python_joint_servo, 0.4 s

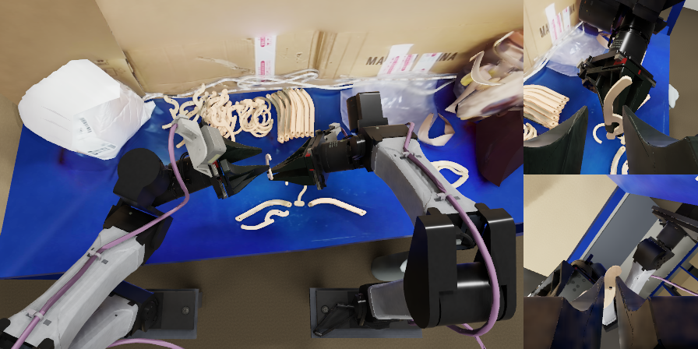R joints 5 95 53 -38 -64 60, 254 -40 156, 0 91 -42, -75 -28 -60, 10. L joints -21 68 26 41 47 -7, 259 -9 219, 37 -93 0, -92 -37 13, 32. Camera 56 -13 811, 28 0 -96, 0 -100 0
right.servo_j([0.095, 1.651, 0.933, -0.669, -1.125, 1.051])
right.gripper.move(0.010)
left.servo_j([-0.375, 1.178, 0.452, 0.719, 0.813, -0.125])
left.gripper.move(0.032)

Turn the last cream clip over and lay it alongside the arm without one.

right.servo_j([-0.011, 1.688, 1.078, -0.965, -1.098, 0.660])
right.gripper.move(0.000)
left.servo_j([-0.060, 0.780, 0.459, 0.233, 0.972, -0.029])
left.gripper.move(0.087)
